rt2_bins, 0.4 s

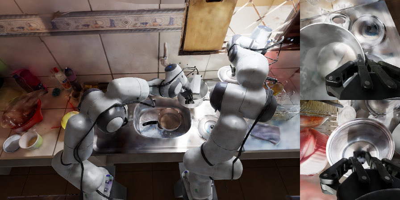R 563 -612 281, 0 1 -100, -8 100 1, 28. L 420 -319 193, -10 -49 -87, -97 26 -3, 8. Camera -148 -33 1152, 53 -1 -85, -4 -100 -2

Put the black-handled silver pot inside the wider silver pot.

0 122 196 118 129 125 128 255 107 210 149 129 130 106 255
